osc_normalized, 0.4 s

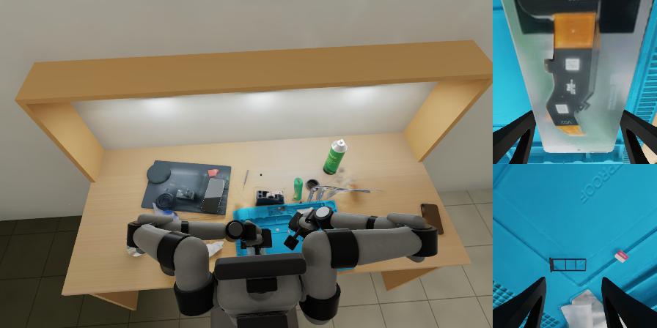R 255 -205 39, 0 0 -100, 67 74 0, 48. L 231 -20 36, 14 -2 -99, 2 100 -1, 73. Camera -142 30 1174, 55 -3 -83, -7 -100 -1

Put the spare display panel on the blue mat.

[-0.006, -0.018, -0.027, 0.000, 0.000, 0.000, -0.05, -0.016, -0.003, -0.093, 0.004, 0.002, 0.000, -0.41]
